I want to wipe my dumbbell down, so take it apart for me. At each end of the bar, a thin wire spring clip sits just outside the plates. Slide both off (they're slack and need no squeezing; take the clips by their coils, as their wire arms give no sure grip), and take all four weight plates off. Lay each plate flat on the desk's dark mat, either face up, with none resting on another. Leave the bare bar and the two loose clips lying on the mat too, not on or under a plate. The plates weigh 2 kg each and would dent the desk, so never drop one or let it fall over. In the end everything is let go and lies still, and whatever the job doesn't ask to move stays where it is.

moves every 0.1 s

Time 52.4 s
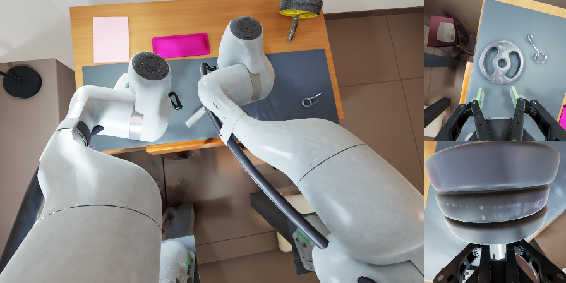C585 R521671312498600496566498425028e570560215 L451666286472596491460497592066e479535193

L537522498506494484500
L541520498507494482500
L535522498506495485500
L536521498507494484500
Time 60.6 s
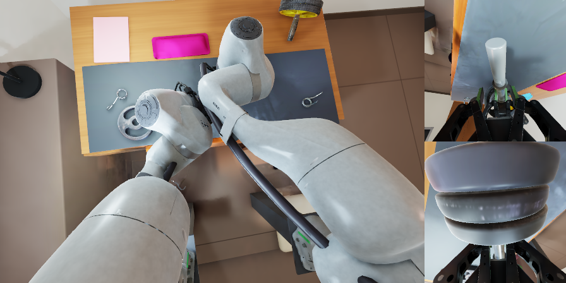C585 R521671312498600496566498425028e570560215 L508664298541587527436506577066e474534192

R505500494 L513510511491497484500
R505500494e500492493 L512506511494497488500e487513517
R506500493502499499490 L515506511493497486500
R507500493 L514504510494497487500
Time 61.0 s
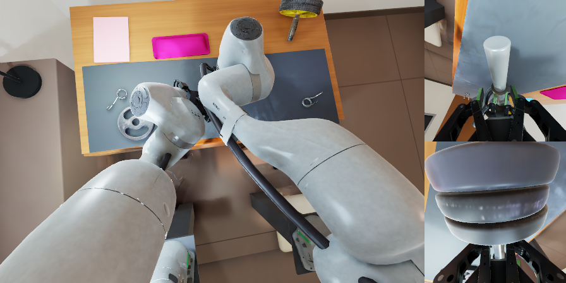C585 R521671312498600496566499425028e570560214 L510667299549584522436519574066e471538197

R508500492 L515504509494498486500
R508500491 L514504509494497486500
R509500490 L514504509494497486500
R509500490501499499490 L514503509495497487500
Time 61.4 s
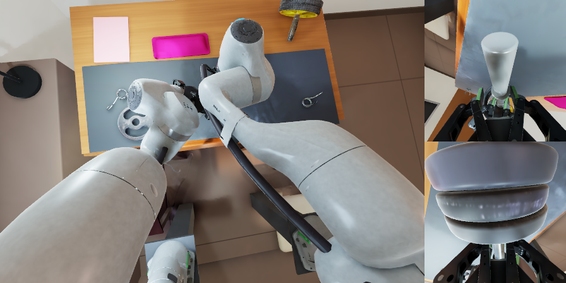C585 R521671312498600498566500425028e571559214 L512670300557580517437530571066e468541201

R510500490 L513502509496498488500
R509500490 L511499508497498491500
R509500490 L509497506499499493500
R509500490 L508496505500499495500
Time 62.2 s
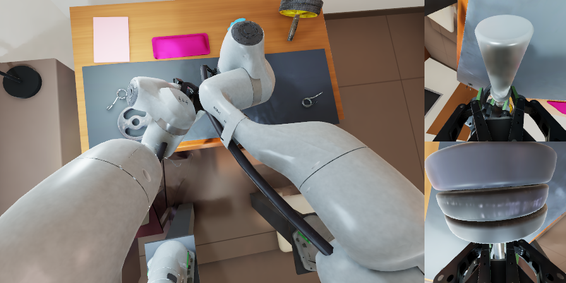C585 R521671312497600499566501425028e571559213 L515670302564576516438538569065e466544204

R506500493 L501500501501500499460
R506500493 L500500501501501500460
R506500493 L499501500501501500460
R506500493 L504500496500502500470
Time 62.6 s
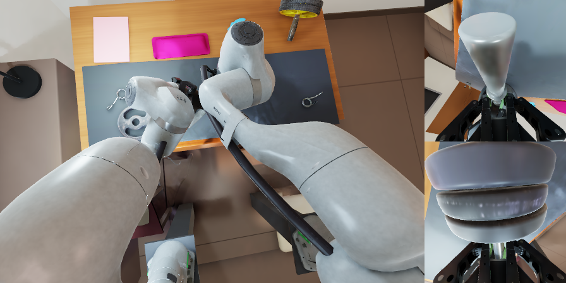C585 R521671312498600499566501425028e571559213 L514670304564575517437537568028e466545204

R506500493 L505499495500502500473
R506500493 L505499495500502500473
R506500493 L505499495500502500473
R506500493 L505499495
R506500493 L505499495
R506500493 L505499495
R506500493 L505499495
R503499496500500499540 L502499498500501500490
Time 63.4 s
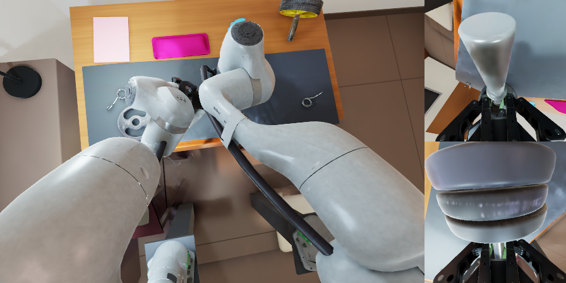C585 R521671312498600499566501425028e571559213 L514670304564575517437537568028e466545204

R500498500500500499540 L500498502
R500483500499499502540 L500498502
R500468501499498505540 L500498502
R498452502498497508534 L500499502
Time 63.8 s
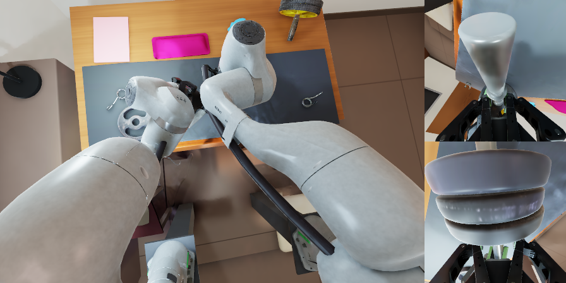C585 R522670312497600498566501425067e571558213 L514670304564575517438537568028e466545204

R497452500498497509522 L500499502
R496445498497496511509 L500499502
R495443497497495512500 L500499502
R494441495497495514500
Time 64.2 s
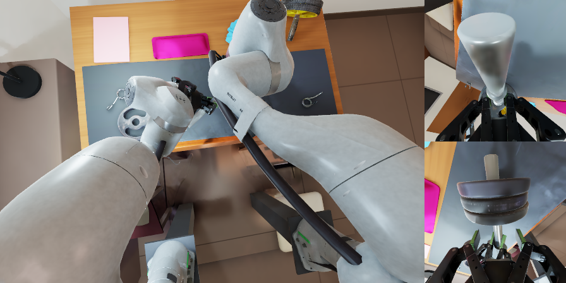C585 R524657314492600497566503425083e576553213 L514670304564575517438538569028e466545204

R492452494497495512500
R498455500497495515500
R505458506496494517500
R506466507496495516500
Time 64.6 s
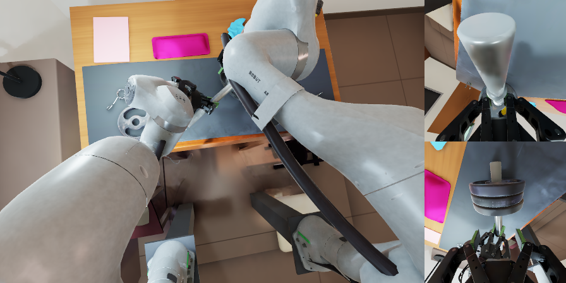C585 R526647316483598495567508426083e581548213 L514670304564575516438538569028e466545204

R513474515496495517500
R515480521497495518500 L501500501
R517485527497494518500
R510487522498494515500
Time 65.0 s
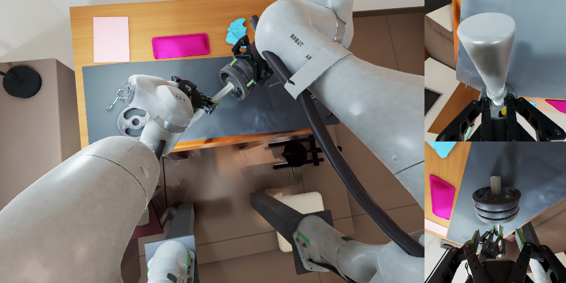C585 R535644322471595490567513427083e588548218 L514670304564575516438537569028e466545204

R510488526499494515500
R509491530499494516500
R512493535499494517500 L501501500
R508494531499495514500
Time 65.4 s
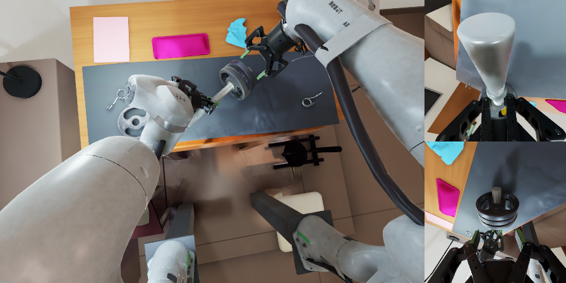C585 R544643328461591486567518428083e593550224 L514670304564575516438537569028e466545204

R510497534500494515500
R509499535500494517500
R507500535500494517500
R503513529499493520500
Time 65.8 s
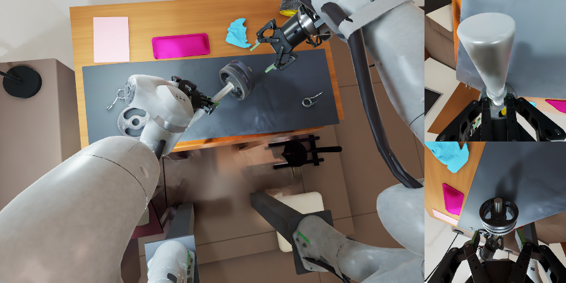C585 R551645335450585483566524429083e599557232 L514670304564575516438537569028e466545204

R496525523499493521500
R490529517500493520500
R484534512500493519500e516543526
R481531508501494518500
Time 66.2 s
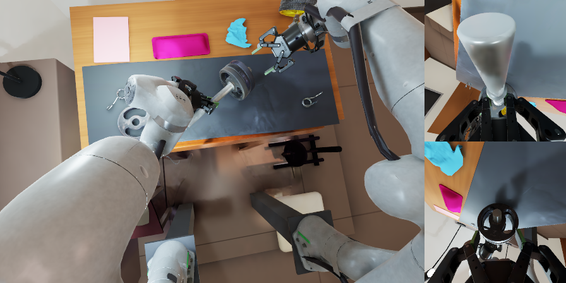C585 R553656338439576477564531430083e604567240 L514670304564575516438537569028e466545204

R479525507501495518500
R481518507502496516500
R484509508503496513500
R484505507503496510500
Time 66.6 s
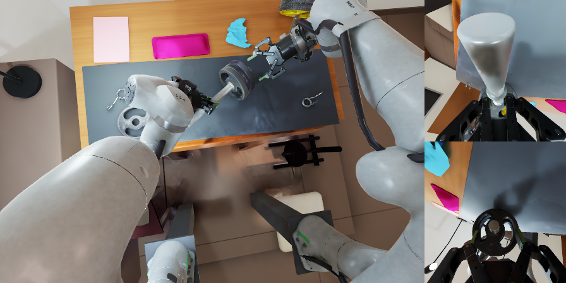C585 R552666337432569475562535430083e607575243 L514670304564575516438537569028e466545204

R484502507503497508500
R484500507504497507500
R485500506504498507500
R486500506504498507500
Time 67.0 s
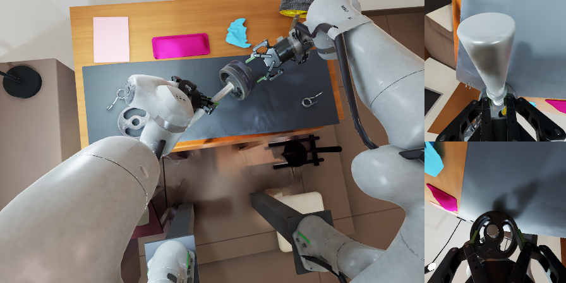C585 R551669337431568474562536431083e607578244 L514670304564575516438537569028e466545204

R487501507504498507500
R487502507504498507500
R487501508504499507500
R487498509504499506500
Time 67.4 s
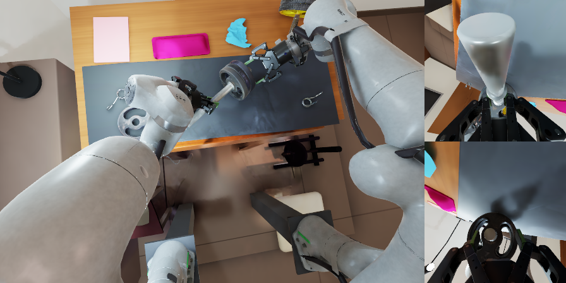C585 R550671336431567473563536431083e607579245 L514670304564575516438537569028e466545204

R487495510505499506500
R487493511505499506500
R488492511505499506500
R488493511505499506500
R488493510505499506500
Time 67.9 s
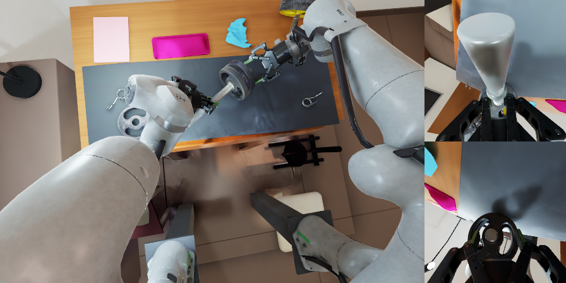C585 R549671336430566473562538432083e607580245 L514670304564575516438537569028e466545204

R491495509504499504500
R494498506502499503500
R497499503
hold
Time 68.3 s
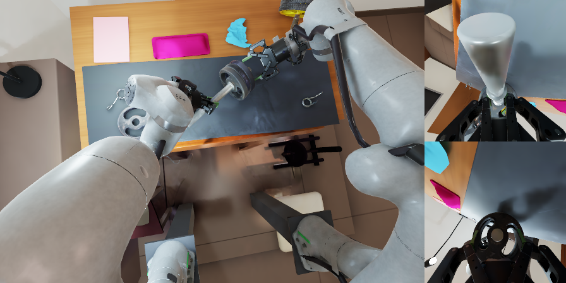C585 R547670339428564475561542433083e607581245 L514670304564575516438537569028e466545204

hold
R501499498
R501498498
R501498498
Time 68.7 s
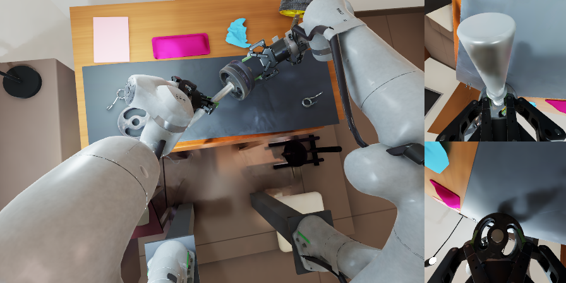C585 R547670339428564475561543433083e607582245 L514670304564575516438537569028e466545204

R501499498
hold
hold
hold
R493500493501501501500
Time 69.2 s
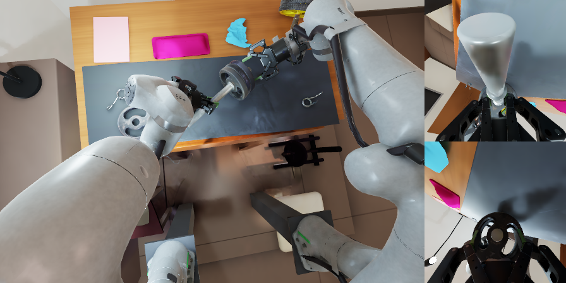C585 R547670338427564474561543433083e607582245 L514670304564575516438537569028e466545204

R488500488503501502500
R487500487503500502500
R486500484
R487497483
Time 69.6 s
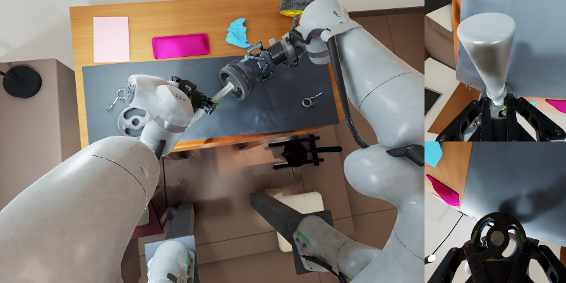C585 R544671337426562475560545434083e606581245 L514670304564575516438537569028e466545204

R489495485
R491495485
R493495486
R493496486
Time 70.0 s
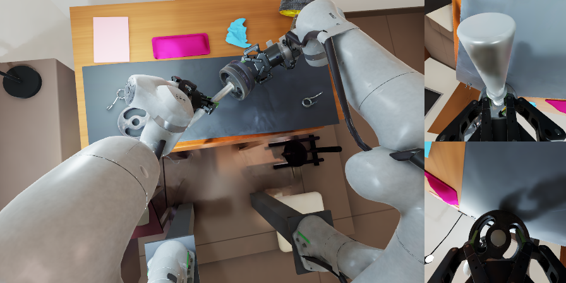C585 R541671334426562475561545435083e605579244 L514670304564575516438537569028e466545204

R493496486
R495496488
R496496490
R498496492
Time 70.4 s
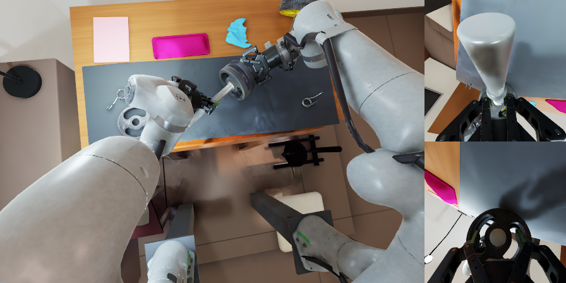C585 R539671333426562474561545435083e604577243 L514670304564575516438537569028e466545204

R499496493
R499497493
R499497493
R499498492
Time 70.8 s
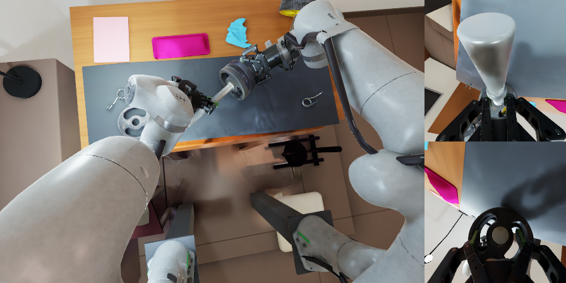C585 R539670333426563476560546435083e603575243 L514670304564575516438537569028e466545204

R500501490
R501502491
R501503493499500499460
R501504496499501499460
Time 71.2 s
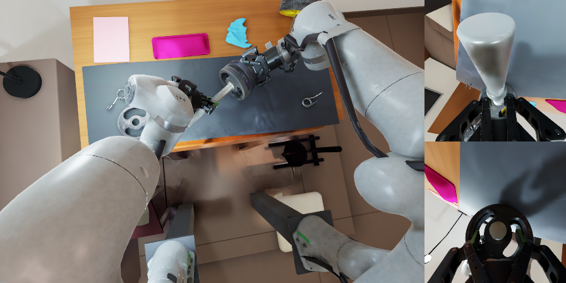C585 R539669331426563476560546435075e603572241 L514670304564575516438537569028e466545204

R501505499499501499460
R500504500499500500460
R499504499500500500460
R499504499500500500460
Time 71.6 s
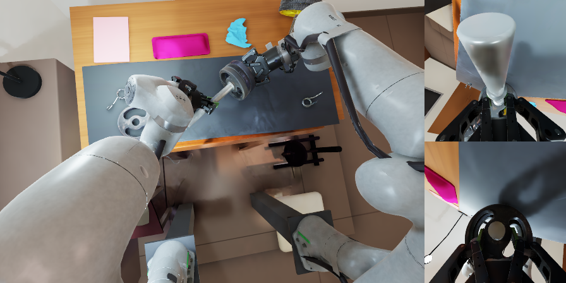C585 R539669331426563477560546434063e603571241 L514670304564575516438537569028e466545204

R499504499500500500460
R499504499
R499504500
R499504500
R499504500
R499504500
R496489503 L500501500
R493475507502502500490 L499501499
R492470509502502500490
R492458514502502502490 L498501498
R493447519502502504490 L497501498
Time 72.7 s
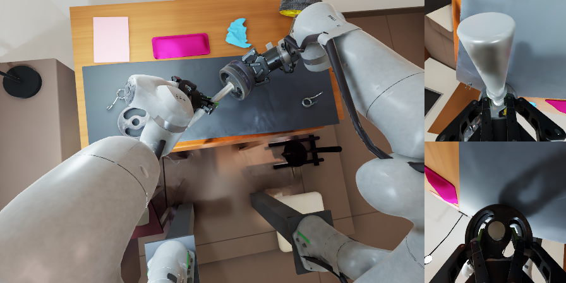C585 R539669331426564478560546434063e603571241 L514670304564575516438537569028e466545204

R499447524502502505490 L497501498
R504447528502502504490 L497501498
R509447532502502505490 L497501498
R513447535502502505490 L497501498
R515448537501501505490 L497501498
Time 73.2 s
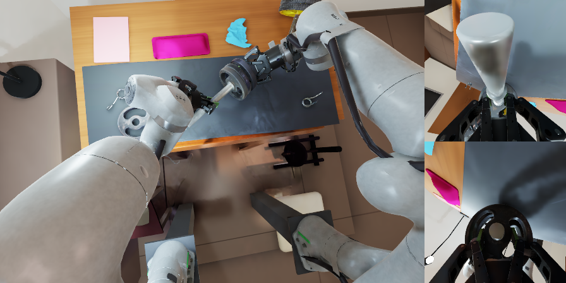C585 R541669333426564479559546434063e603571241 L514670304564575516438537569028e466545204

R500500500500500500490 L500500500
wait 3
R496486503 L499500499
R492473507501501501490 L498500498
R494463512501501502490 L497500497
R495453517501501504490 L496500497
R501453522501501504490 L496500497
R506453527501501504490 L496500497
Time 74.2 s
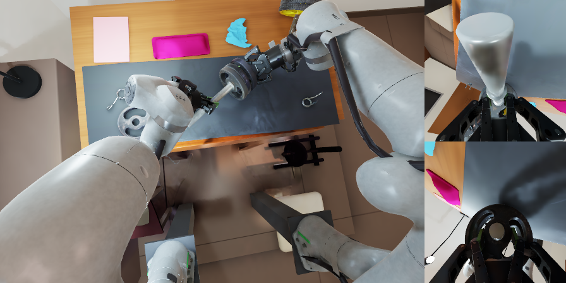C585 R541669333426564480559546433063e604572241 L514670304564575516438537569028e466545204

R512453532501501504490 L496500497
R516453535501501504490 L496500497
R518453537500500504490 L496500497
R518453536500500504490 L496500496
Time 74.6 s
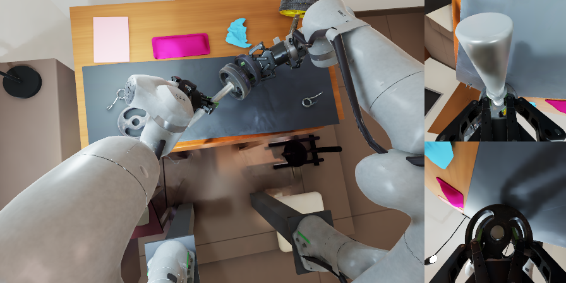C585 R546669338426565482558547434063e606574243 L514670304564575516438537569028e466545204

R517453534499499504490 L497500496
R516453532498499504490 L497500497
R518452534498499504490 L497500497
R520451536499499504490 L497499497
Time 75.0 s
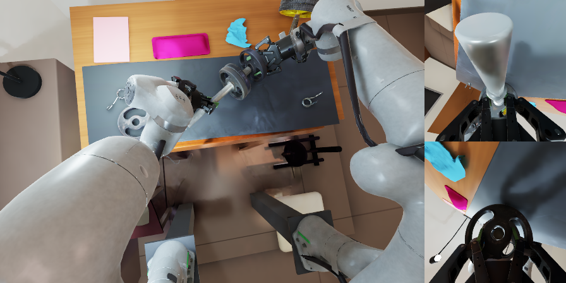C585 R552669344426564482557548433063e609580245 L514670304564575516438538569028e466545204

R521448532501500501490 L497499497
R521445528503501497490 L497500497
R520442517505503489490 L498500497
R516438508508505484490 L498500498
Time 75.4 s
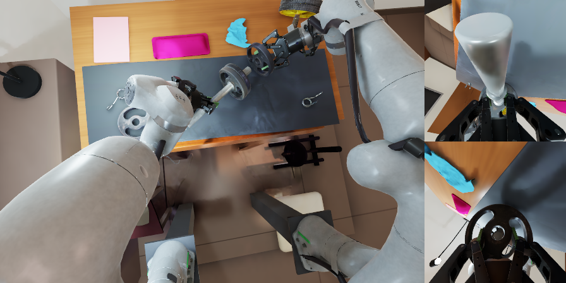C585 R560668351430570486560546435063e611583246 L514670304564575516438538569028e466545204

R514434498510508480490 L499500499
R512430486511509479490 L500500500
R506432481507507486490
R509439473507507487490
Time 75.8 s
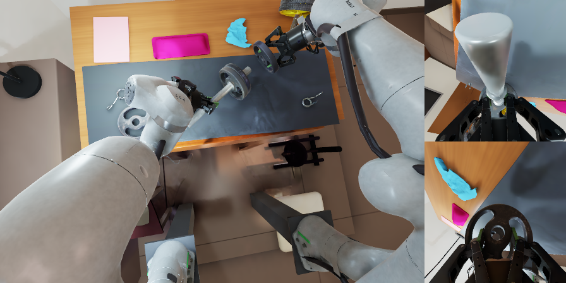C585 R564664350448585498566540436063e602567238 L514670304564575516438538569028e466545204

R515449472508508485490
R523459472511510481490
R526463470512511479490e490436444
R524463469514511479490e492441443
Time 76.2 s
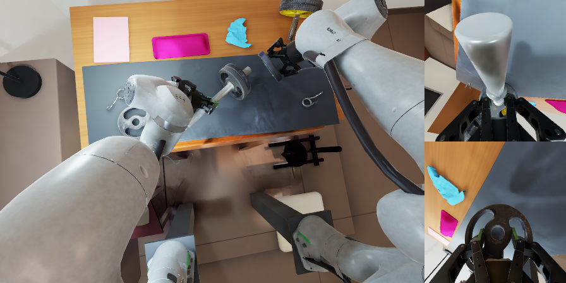C585 R571666340469594509570530435063e596553227 L514670304564575516438538569028e466545204

R522461469515510480490
R522460473516510481490
R523460476516510481490
R523461482517510481490
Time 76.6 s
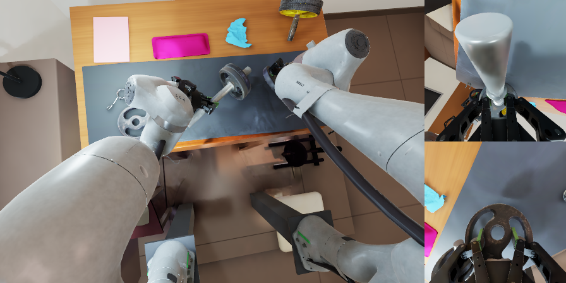C585 R579671327495598521571518432063e589545216 L514670304564575516438538569028e466545204

R521463487518509480490
R519465493519508480490
R516467498519508480490
R513470506519507479490
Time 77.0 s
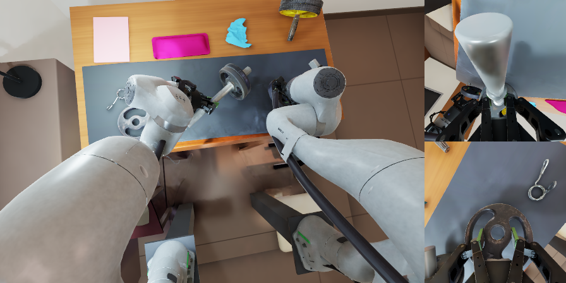C585 R588673315519594529569508428063e579544204 L514670304564575516438538569028e466545204

R512472515520507478490
R509480525521506475490
R507487533522505473490
R501488540520502479490
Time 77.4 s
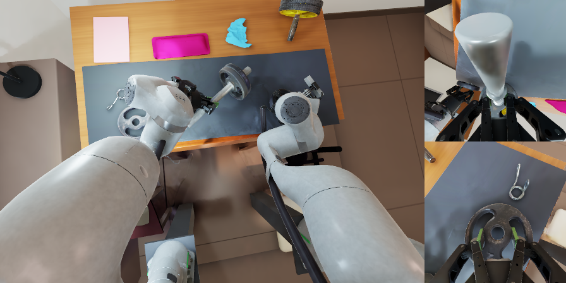C585 R594679307542584534564500423063e563554195 L514670304564575516438538569028e466545204

R497486544518500485490
R492482546514498491490
R489479544511498496490
R489479540508499499490
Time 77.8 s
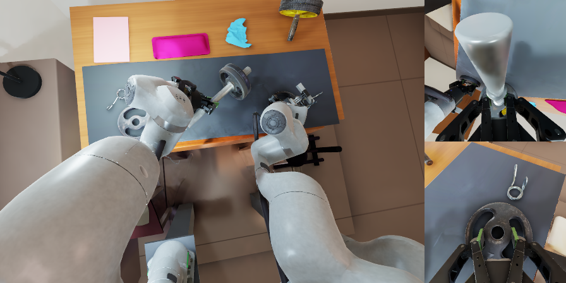C585 R595685307550578538563498422063e554565192 L514670304564575516438538569028e466545204

R489482537507499499490
R489485535506499499490
R489486535506499499490e499508510
R489488533505499499490
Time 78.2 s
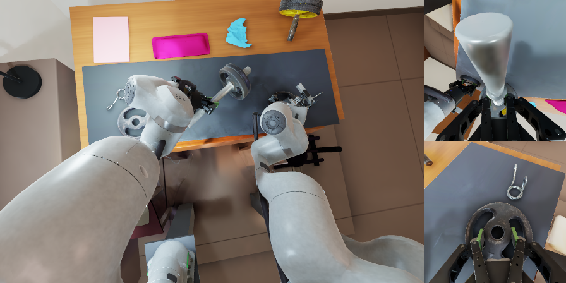C585 R595685307550578538562499422063e554565192 L514670304564575516438537569028e466545204

R489490532505499499490
R490493531504498499490
R490495529503498498490
R490497528503498498490
R490497528503498498490
R490497528503498498490
R490497528503498498490
R490496528503498498490
R490496528503498498490
R490496528503498498490
R490496528503498498490
R490496528503498498490
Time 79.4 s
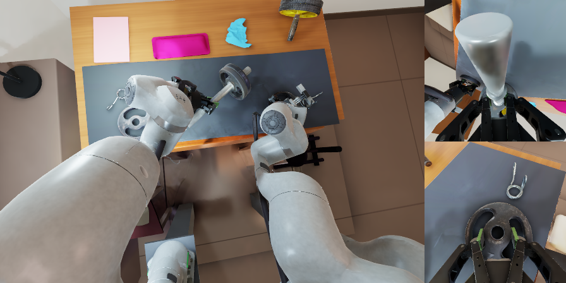C585 R595685307550578538562499421063e554565192 L514670304564575517438537569028e466545204

R495497514503498498520
R499498500503498498520
R500498500503498498520
R499481500503498498515
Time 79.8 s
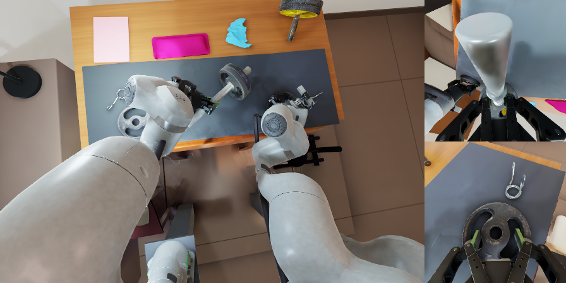C585 R595685306549577540563500422081e554565191 L514670304564575517438537569028e466545204

R496462503
R494451504500499500500
R489446506498499504500
R478455511494497512500
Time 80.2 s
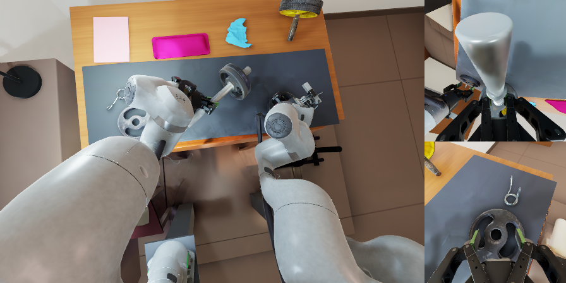C585 R596676306550576541563501423082e556560188 L514670304564575517438538569028e466545204

R470466516490495518500
R466474522488493523500
R463477528487493527500
R459477534488493529500
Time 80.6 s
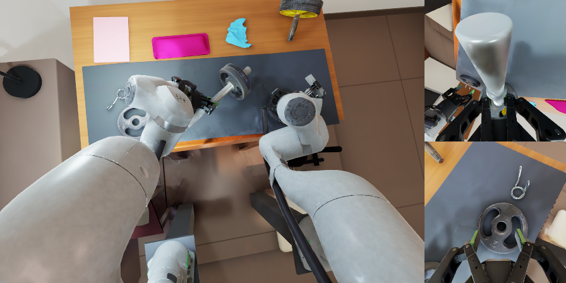C585 R590674307533588534567503426082e569547195 L514670304564575517438538569028e466545204

R457474538488493530500
R457472539489493529500
R458473539489493528500
R460475538490493527500
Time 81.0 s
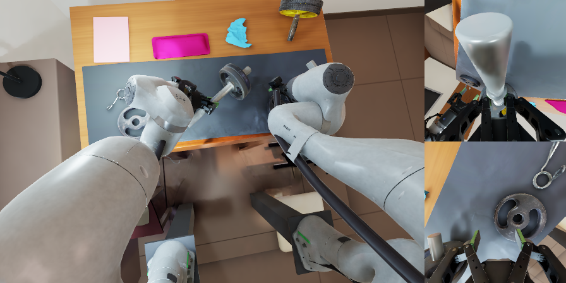C585 R580670313504597523570513430082e587539206 L514670304564575517438538569028e466545204

R461479538490493526500
R462481538490493525500
R463483538489493525500
R464484539489493525500
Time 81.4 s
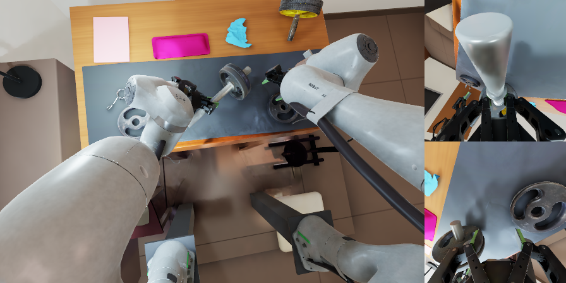C585 R570666318477597510570524432082e596540214 L514670304564575517438538569028e466545204

R466488542489493525500
R467492544490493524500
R467496545490493524500
R467497544489493524500
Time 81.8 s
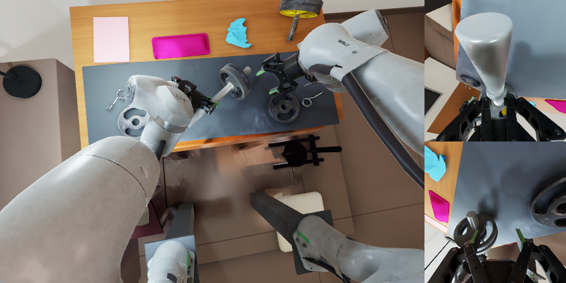C585 R561662323453588497567533434082e601545223 L514670304564575517438538569028e466545204

R467497544489493525500
R468496544489493525500
R469496543490493525500
R471503536491493521500
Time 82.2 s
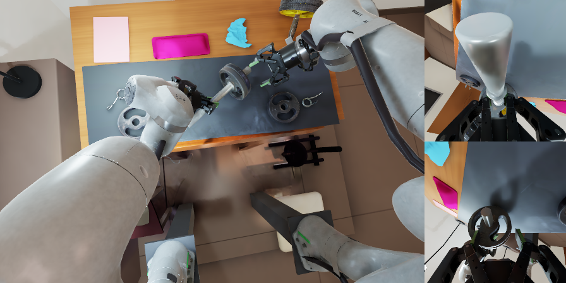C585 R551661330434573483562541433082e605558234 L514670304564575517438538569028e466545204

R474510530493494517500
R481511523496496512500
R486512517498497507500
R490510512500498504500
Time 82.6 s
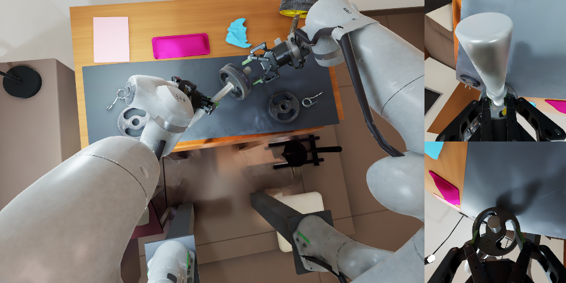C585 R545666333428565478560544433082e607569241 L514670304564575516438538569028e466545204

R493506509500499503500
R495504508
R496505509
R497506508
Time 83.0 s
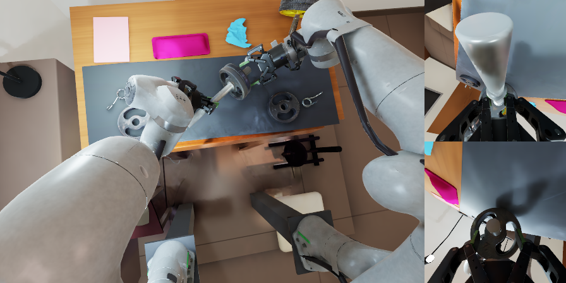C585 R543668332427564477560544433082e606571242 L514670304564575516438538569028e466545204

R497508508
R497509508
R497508508
R498505509
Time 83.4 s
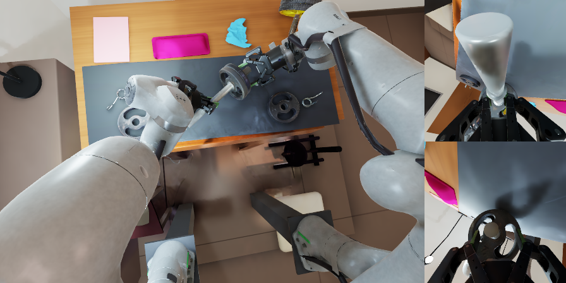C585 R542670331427564476560544433082e606572242 L514670304564575516438538569028e466545204

R499502509e505510505
R500501510
R502500510
R505501509
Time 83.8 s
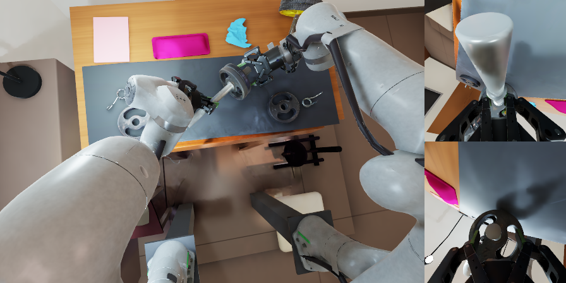C585 R541670332426563477559545433082e606572242 L514670304564575516438538569028e466545204

R506501508
R505501507
R502501505
R499501503
